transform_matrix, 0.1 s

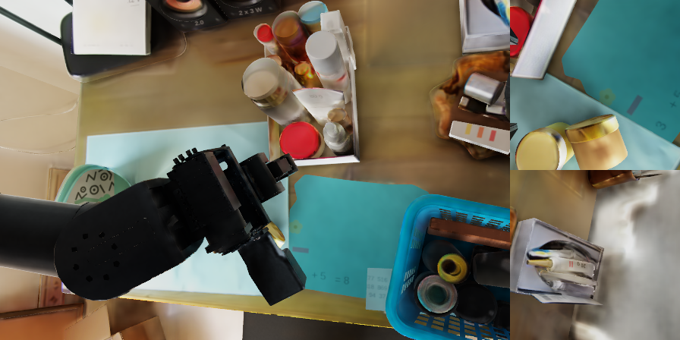R 468 -331 163, 80 23 -56, 28 -96 0, 107. L 339 20 106, 19 10 -98, -49 87 -1, 69. Camera 290 -186 691, 10 35 -93, 4 -94 -35
right matrix: 0.539 0.276 0.796 0.468 0.157 -0.961 0.228 -0.331 0.828 0.002 -0.561 0.163; gripper: 0.107
left matrix: -0.851 -0.491 0.188 0.339 -0.480 0.871 0.100 0.020 -0.213 -0.005 -0.977 0.106; gripper: 0.069

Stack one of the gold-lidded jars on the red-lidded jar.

left matrix: -0.843 -0.491 0.219 0.313 -0.473 0.871 0.129 0.045 -0.254 0.005 -0.967 0.101; gripper: 0.078
